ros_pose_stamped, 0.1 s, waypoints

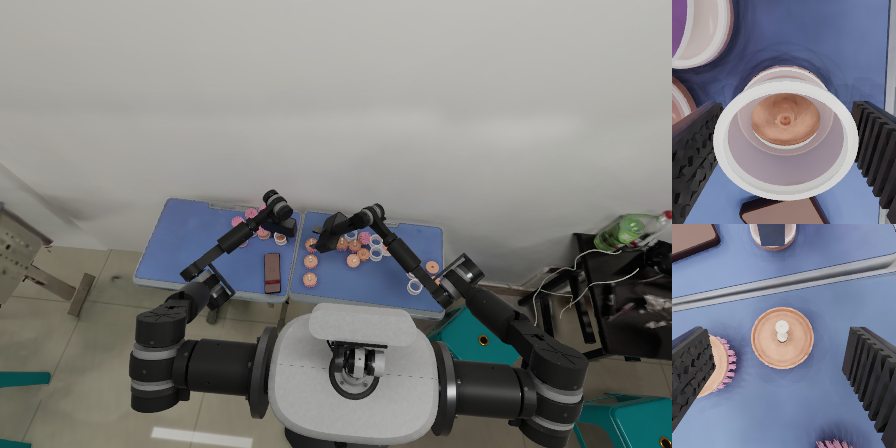R 536 144 90, 14 55 -82, 97 -24 0, 64. L 564 294 33, 0 0 -100, -24 -97 0, 58. Camera -91 36 1301, 50 3 -87, 8 -100 1
right_pose: {position: {x: 0.5360, y: 0.1438, z: 0.0896}, orientation: {x: -0.752, y: -0.587, z: -0.237, w: 0.184}}
right_gripper: {position: 0.0641}
left_pose: {position: {x: 0.5641, y: 0.2938, z: 0.0330}, orientation: {x: 0.992, y: -0.122, z: 0.001, w: 0.000}}
left_gripper: {position: 0.0579}

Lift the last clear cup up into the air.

right_pose: {position: {x: 0.5369, y: 0.1435, z: 0.0899}, orientation: {x: -0.751, y: -0.586, z: -0.241, w: 0.186}}
right_gripper: {position: 0.0638}
left_pose: {position: {x: 0.5645, y: 0.2938, z: 0.0338}, orientation: {x: 0.992, y: -0.124, z: 0.001, w: 0.003}}
left_gripper: {position: 0.0451}
